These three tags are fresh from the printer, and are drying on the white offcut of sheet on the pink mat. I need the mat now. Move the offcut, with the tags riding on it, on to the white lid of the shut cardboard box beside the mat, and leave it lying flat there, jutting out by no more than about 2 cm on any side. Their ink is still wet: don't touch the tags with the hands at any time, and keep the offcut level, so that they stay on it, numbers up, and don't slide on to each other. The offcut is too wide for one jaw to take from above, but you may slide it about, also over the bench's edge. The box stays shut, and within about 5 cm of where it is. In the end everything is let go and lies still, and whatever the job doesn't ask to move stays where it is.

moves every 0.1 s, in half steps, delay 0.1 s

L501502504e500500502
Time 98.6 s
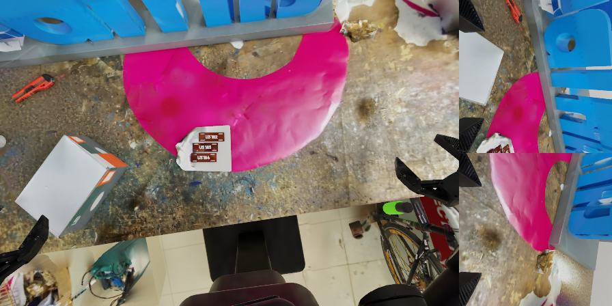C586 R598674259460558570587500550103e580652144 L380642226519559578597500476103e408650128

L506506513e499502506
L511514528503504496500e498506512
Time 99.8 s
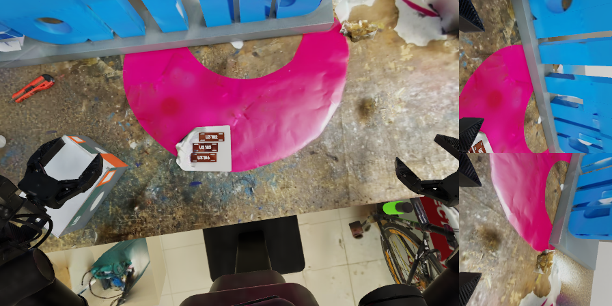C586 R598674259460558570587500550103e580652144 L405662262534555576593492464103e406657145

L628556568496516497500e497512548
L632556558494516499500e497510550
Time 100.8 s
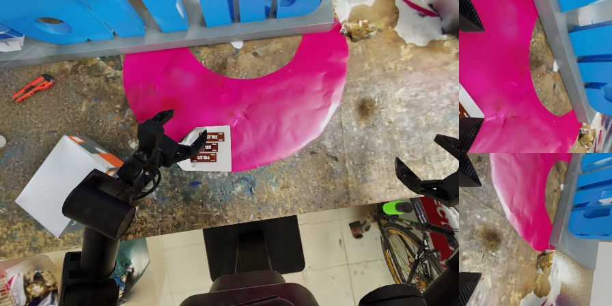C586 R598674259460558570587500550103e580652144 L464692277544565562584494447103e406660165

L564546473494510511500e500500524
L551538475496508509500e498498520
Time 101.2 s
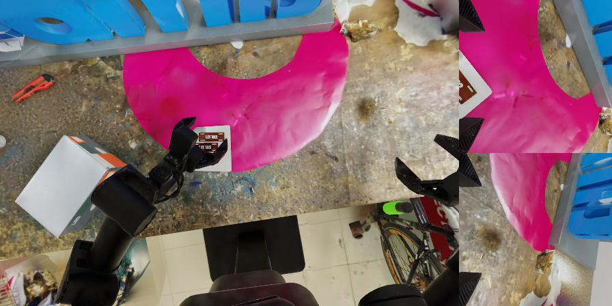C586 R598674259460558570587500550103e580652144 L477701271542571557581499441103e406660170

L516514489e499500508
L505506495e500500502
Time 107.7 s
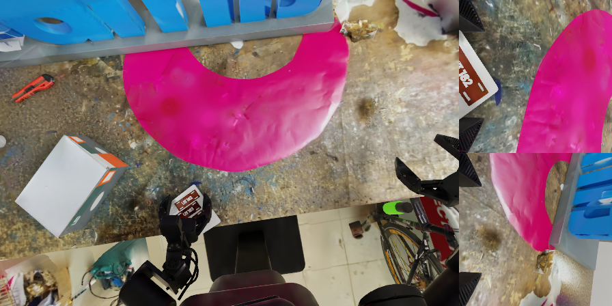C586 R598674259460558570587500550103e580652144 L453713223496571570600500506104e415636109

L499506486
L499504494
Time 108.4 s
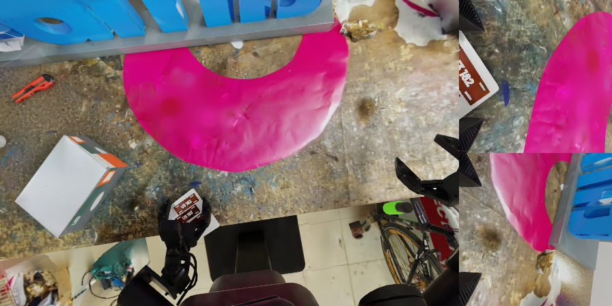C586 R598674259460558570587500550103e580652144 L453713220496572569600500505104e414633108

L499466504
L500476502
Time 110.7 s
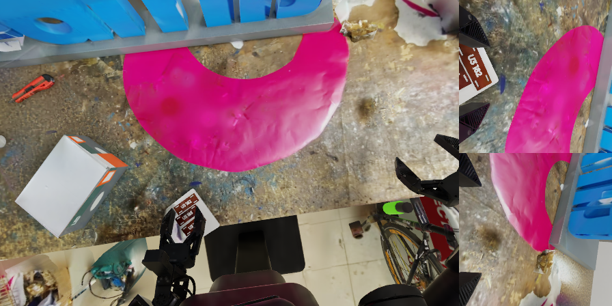C586 R598674259460558570587500550103e580652144 L454699212501564577598482513070e410616101

L500506467507492485484
L501500470512488478487
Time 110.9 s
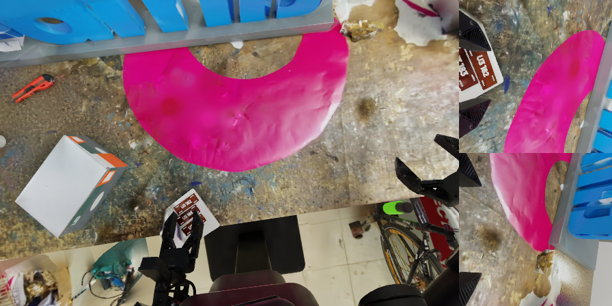C586 R598674259460558570587500550103e580652144 L454699209503561579596476515063e411613100

L502508468505490483491
L501506470505490483487
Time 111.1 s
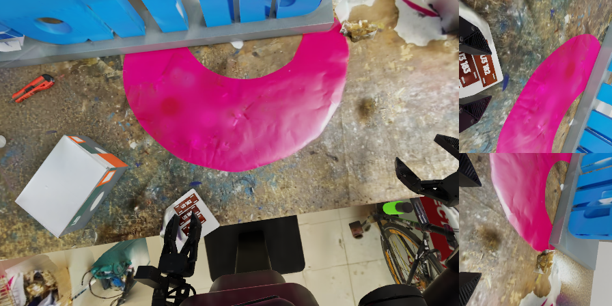C586 R598674259460558570587500550103e580652144 L454699207504557582593468517054e412612099

L503500470512488478489
L503506470507490483492
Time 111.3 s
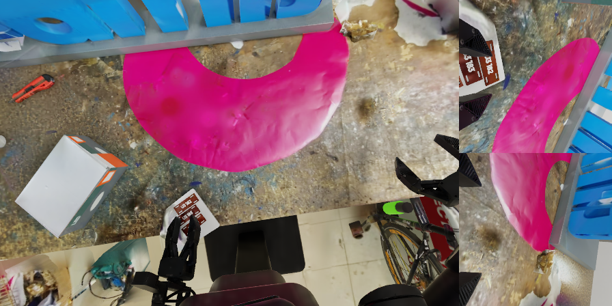C586 R598674259460558570587500550103e580652144 L455698205505553584590461519048e414611098

L503508470507490483490
L503500472512488480492
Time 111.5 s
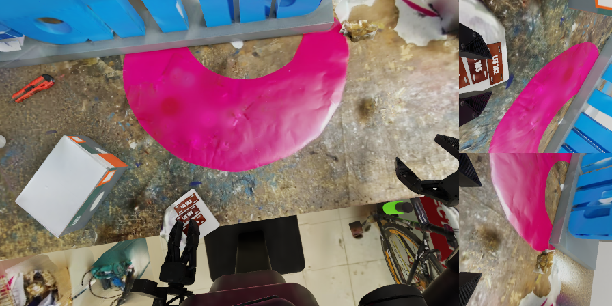C586 R598674259460558570587500550103e580652144 L455699202505550586587455521042e416611097

L503504474507490483495
L502502476509490483494
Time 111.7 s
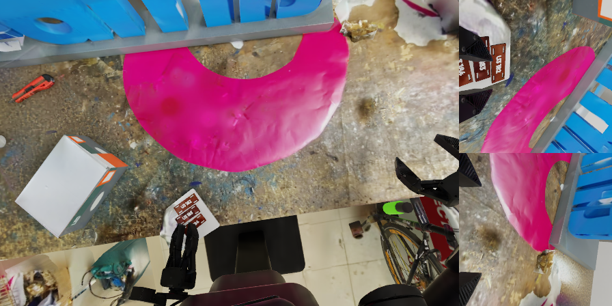C586 R598674259460558570587500550103e580652144 L455699199505547588582448523037e418611096

L503500474512490480500
L505506474509492483500
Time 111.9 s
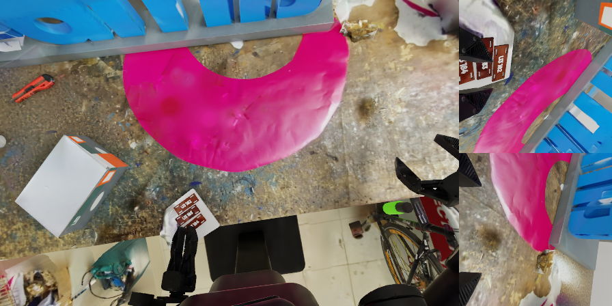C586 R598674259460558570587500550103e580652144 L455698196505542591576439523033e420612096

L504502476509490483500
L503500474512488480500
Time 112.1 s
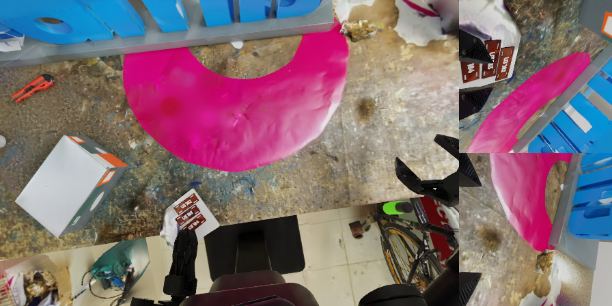C586 R598674259460558570587500550103e580652144 L455698195505539592573436523032e421613096

L505502474509490481500
L504502476509490481500
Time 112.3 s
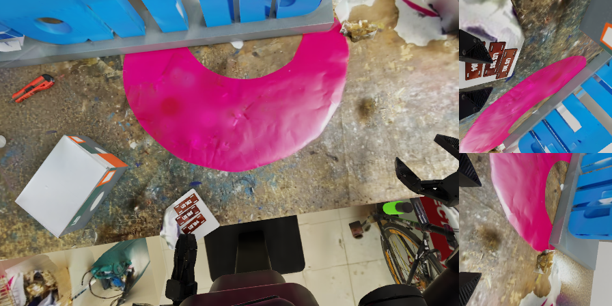C586 R598674259460558570587500550103e580652144 L456698192504535594567429524032e423614096

L505500474512490480500
L504502476511492484500
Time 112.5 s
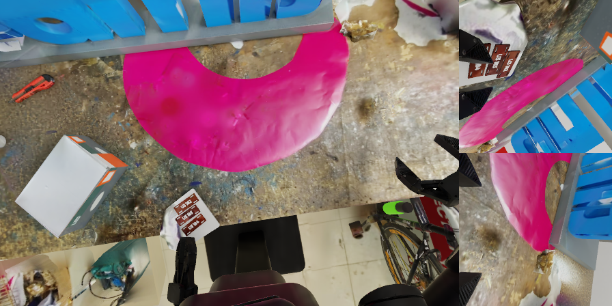C586 R598674259460558570587500550103e580652144 L456698190503531595561424523032e424616096

L504500476511490482500
L505500474512488480500
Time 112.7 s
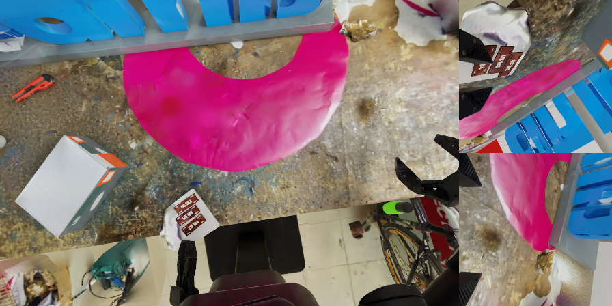C586 R598674259460558570587500550103e580652144 L456698187501526596555419522032e426617096

L506500477509490483500
L504500478509490481500
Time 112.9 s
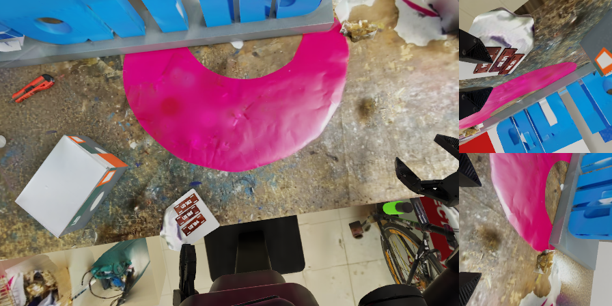C586 R598674259460558570587500550103e580652144 L456698184499523597548415520032e427618096

L503500474512488480500
L504500478511492482500
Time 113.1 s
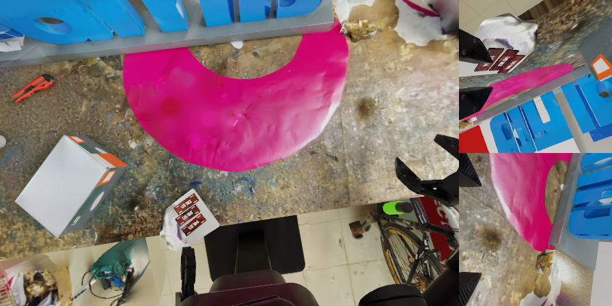C586 R598674259460558570587500550103e580652144 L456697182497519598541411519032e429619096

L504506478512490480500
L502510476514488478500
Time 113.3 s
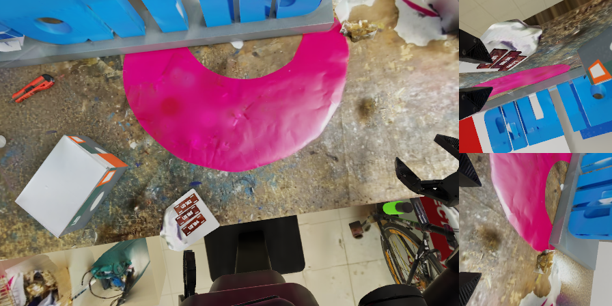C586 R598674259460558570587500550103e580652144 L457698179494514599531406515032e431620096

L503508484509490485500
L499512492508492487500
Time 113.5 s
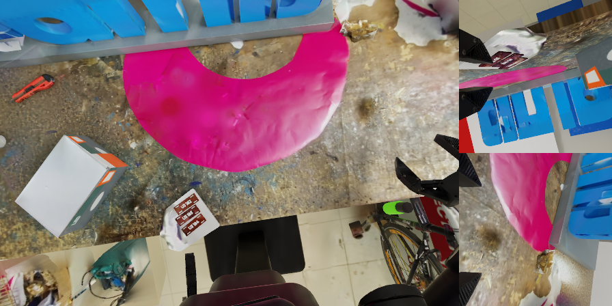C586 R598674259460558570587500550103e580652144 L457698177492511599526404513032e433621096

L498516489511490484500
L497514493506494491500
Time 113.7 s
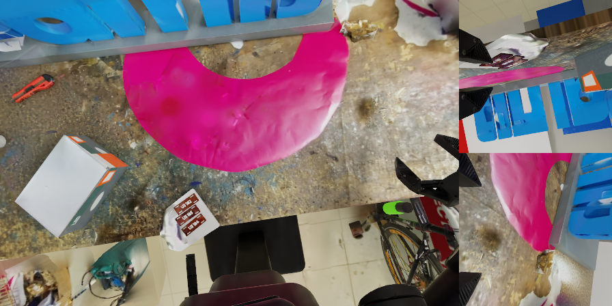C586 R598674259460558570587500550103e580652144 L457699176489508599520403510032e434622096

L498514500503496494500
L498516500505496493500
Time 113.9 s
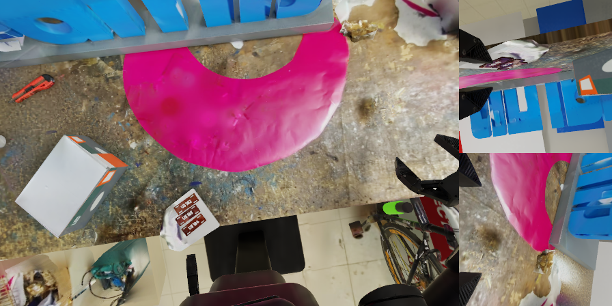C586 R598674259460558570587500550103e580652144 L457701175487507599516402509032e436624097

L498518502506494491500e500526512
L496516501505494493500e496526511
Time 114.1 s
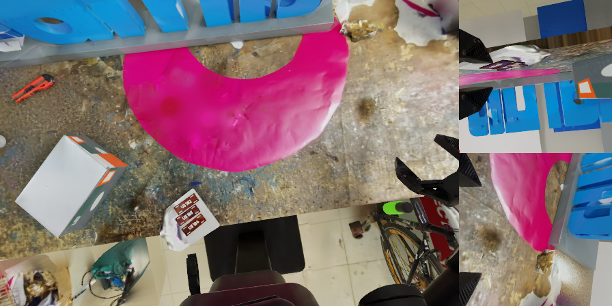C586 R598674259460558570587500550103e580652144 L457703175486506599513401508032e436625097

L502508502505498495500
L502510502503500496500
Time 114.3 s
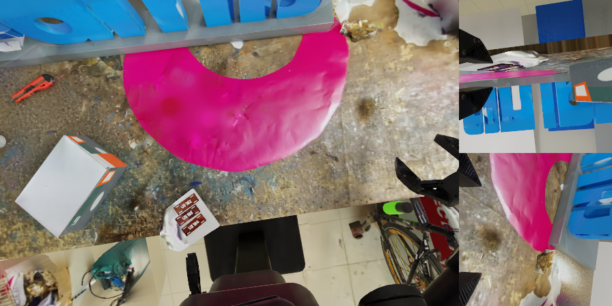C586 R598674259460558570587500550103e580652144 L457704175484504599510401506032e436628098

L500512500503498496500
L500512500503498494500
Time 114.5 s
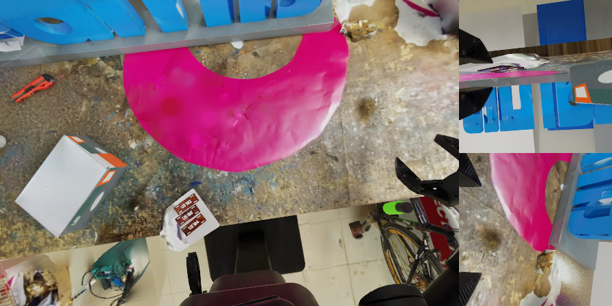C586 R598674259460558570587500550103e580652144 L457705175484504599509401505032e436629099

L500510502503498496500
L498508502502498498500
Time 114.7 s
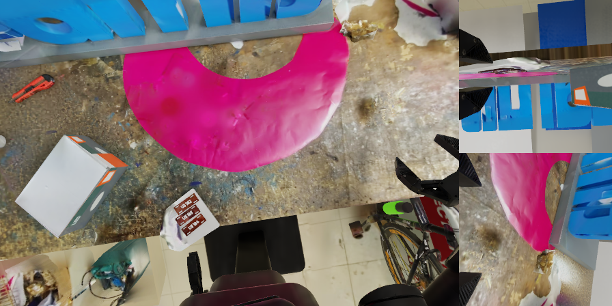C586 R598674259460558570587500550103e580652144 L457706175483503599507400504032e437630099

L496508501503496496500
L496508501e492516509
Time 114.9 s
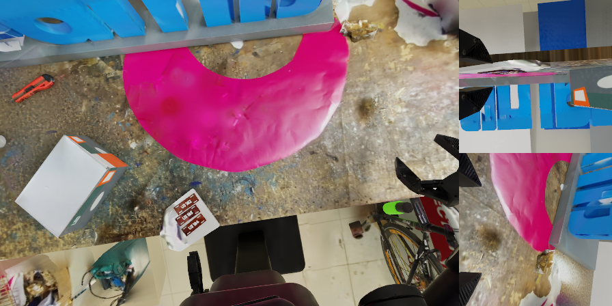C586 R598674259460558570587500550103e580652144 L457707175483503598506400504032e437631100

L498508502502498498500e490516510
L502506502
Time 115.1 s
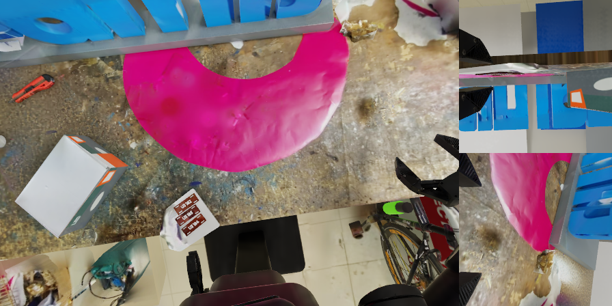C586 R598674259460558570587500550103e580652144 L457708175481502598505400503032e437632100

L500506500502500498500
L500504500
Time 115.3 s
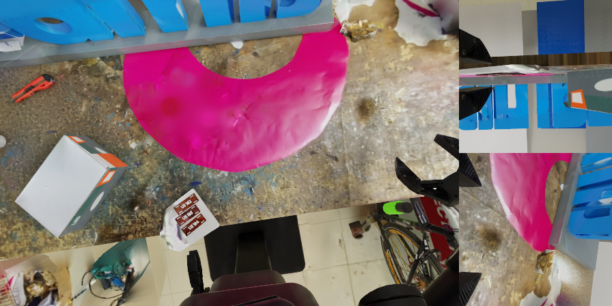C586 R598674259460558570587500550103e580652144 L457708175481501598504400502032e436633101

L500506500500498498500
L500506500503498496500
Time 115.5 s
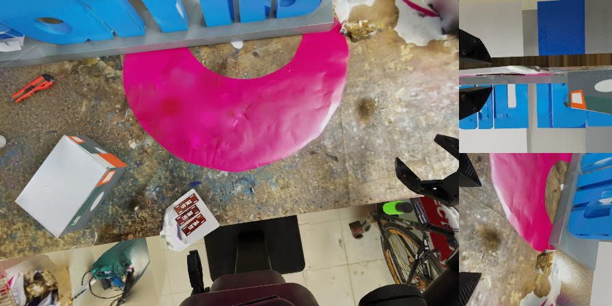C586 R598674259460558570587500550103e580652144 L457709175481501598503400502032e436633101

L500504500
L498506502
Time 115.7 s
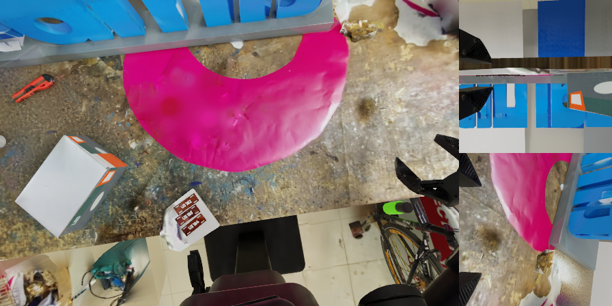C586 R598674259460558570587500550103e580652144 L457709175481501598502400501032e437634102

L498506502500498498500e492512509
L496506501e490512508
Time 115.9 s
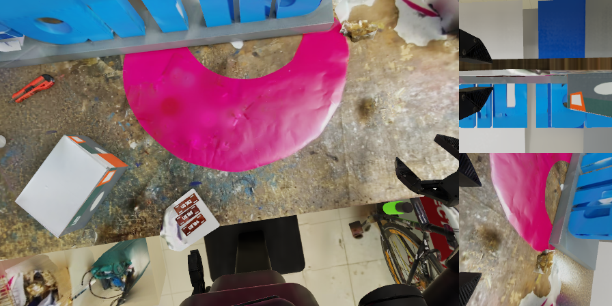C586 R598674259460558570587500550103e580652144 L457710175480501598502400501032e437635102

L502502502502500498500
L500504500
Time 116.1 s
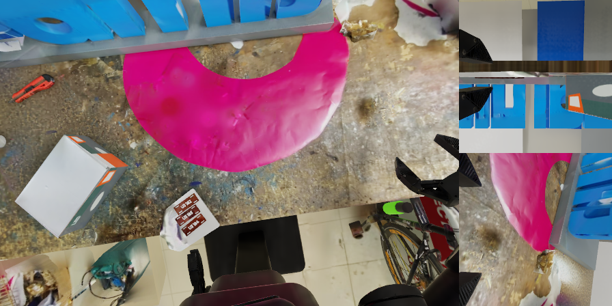C586 R598674259460558570587500550103e580652144 L457710175480501598501400501032e436636103

hold
hold
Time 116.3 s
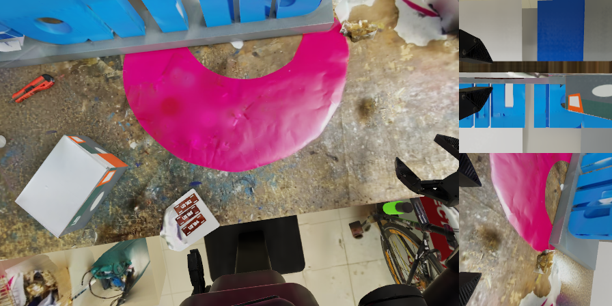C586 R598674259460558570587500550103e580652144 L457711175480500598501400500032e436636103

hold
hold
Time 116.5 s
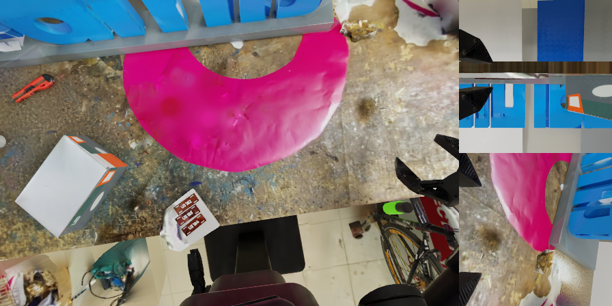C586 R598674259460558570587500550103e580652144 L457711175479500598501400500032e436636103

L496500511
L494498523
L492496531
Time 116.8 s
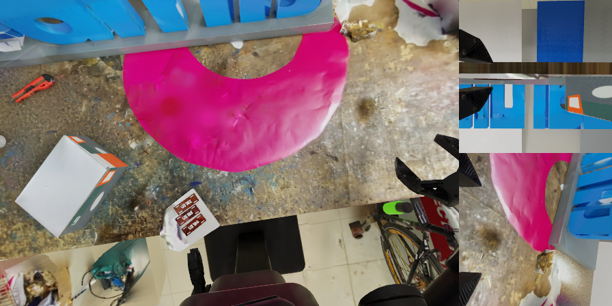C586 R598674259460558570587500550103e580652144 L457711177479501598500400501032e436636103

L493498529
L493498527
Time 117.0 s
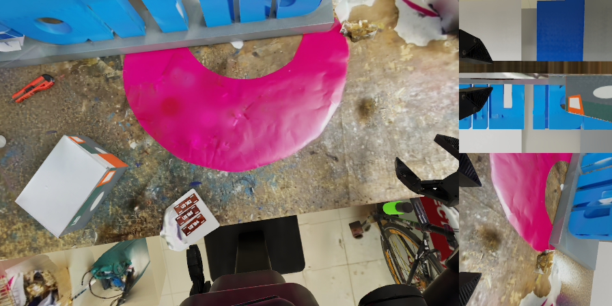C586 R598674259460558570587500550103e580652144 L456711180479501598500400501032e435637104

L494496523
L494496521
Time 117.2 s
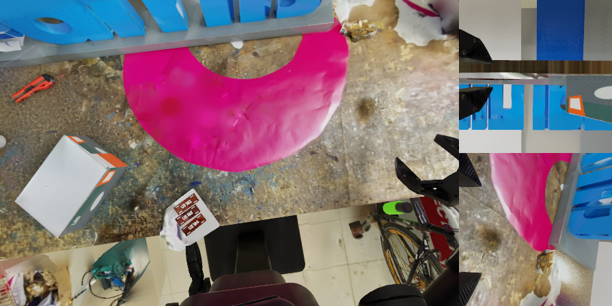C586 R598674259460558570587500550103e580652144 L455711182479501598500400501032e434637104

L495498519
L495500515
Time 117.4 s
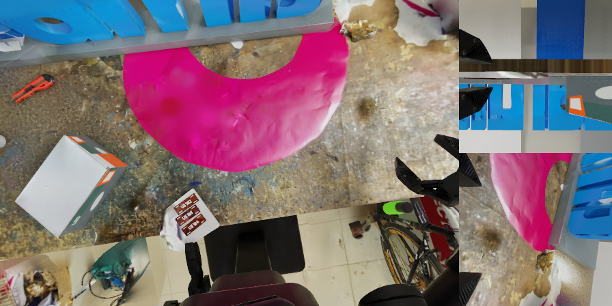C586 R598674259460558570587500550103e580652144 L455710184479501598500400501032e434638104

L499500508
L499498504
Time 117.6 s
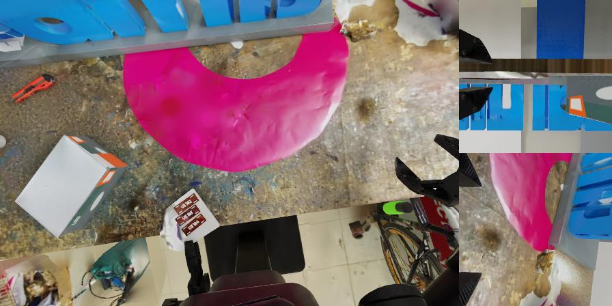C586 R598674259460558570587500550103e580652144 L455710185479500598500400500032e434638105

L500498502500500500468
L500498502500500500468
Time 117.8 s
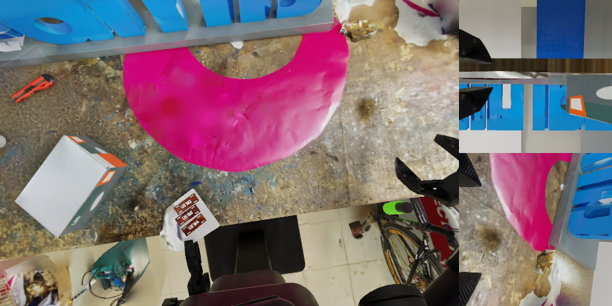C586 R598674259460558570587500550103e580652144 L454710186479500598500400500027e434638105

L498500500500500500478
L498500500500500500494
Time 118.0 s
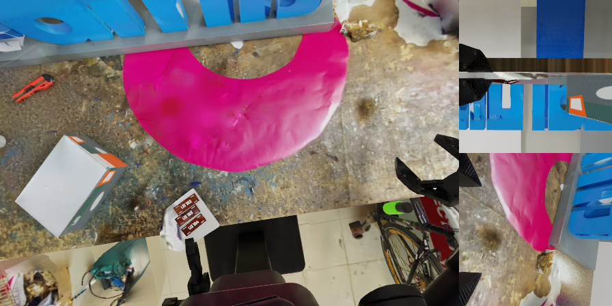C586 R598674259460558570587500550103e580652144 L454710186479500598500400500007e434638105

L500500500500500500494
L500500500500500500494
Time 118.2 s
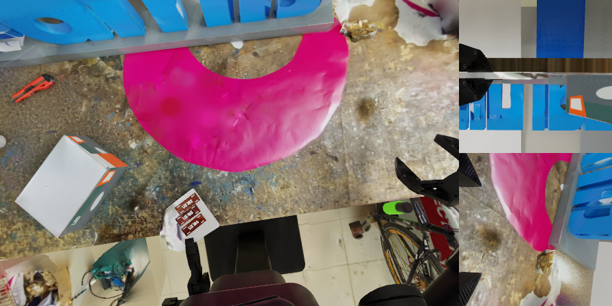C586 R598674259460558570587500550103e580652144 L454710186479500598500400500007e434638105

L500498500
L500496500
L500494498
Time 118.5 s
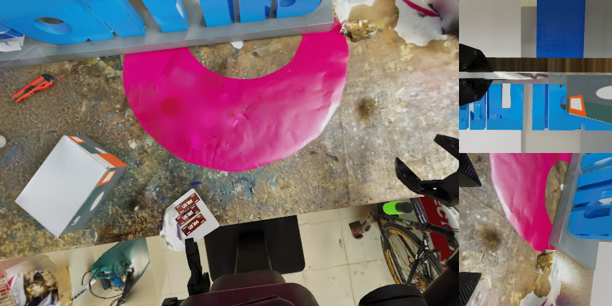C586 R598674259460558570587500550103e580652144 L454710186479500598500400500007e434638105

L500494498e489502502
L500486498e486496500
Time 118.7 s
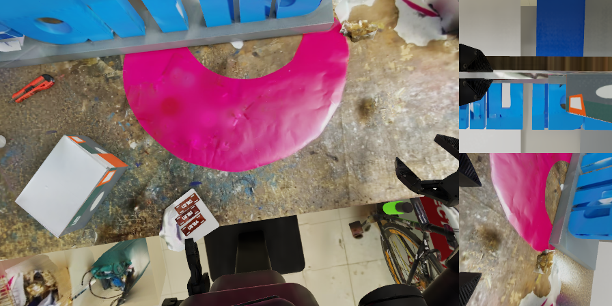C586 R598674259460558570587500550103e580652144 L454710186479500598500400500007e433638105

L502474502
L502470500
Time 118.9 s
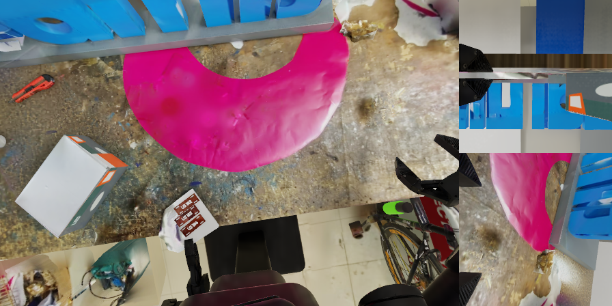C586 R598674259460558570587500550103e580652144 L454707186479500598500400500007e431637104

L503470496
L501478496
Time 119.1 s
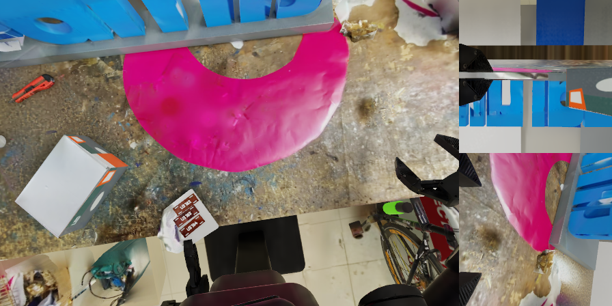C586 R598674259460558570587500550103e580652144 L454705186479500598500400500007e431636104

L500490498
hold
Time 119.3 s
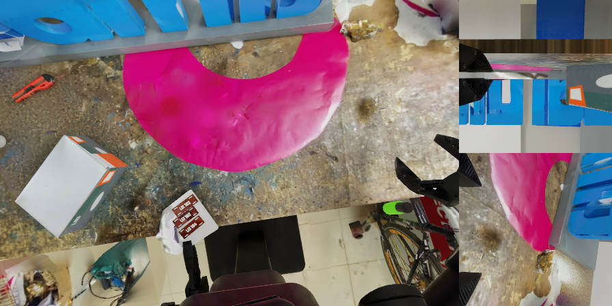C586 R598674259460558570587500550103e580652144 L454703186479500598500400500007e430634103

hold
hold
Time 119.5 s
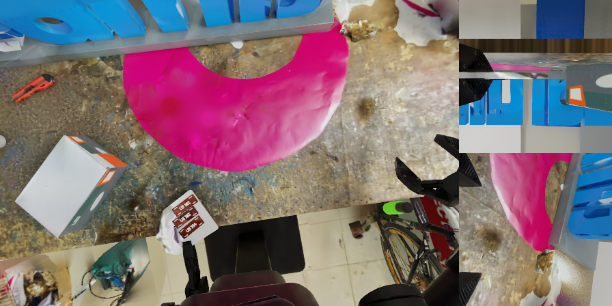C586 R598674259460558570587500550103e580652144 L454703186479500598500400500007e430634103

L494494501e496498499
L471482503502494502494e487490496
L440464508501486504494e475480493
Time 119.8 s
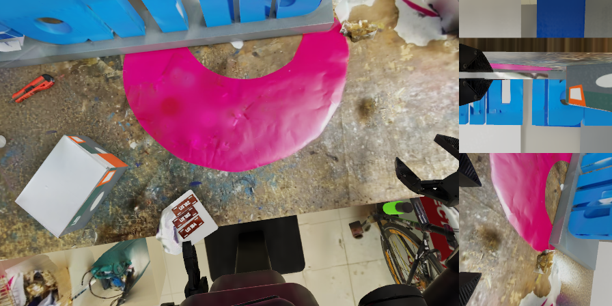C586 R598674259460558570587500550103e580652144 L453702186478500598500400500007e429633103

L415448511501480504494e463470491
L400434513501478504494e453462492
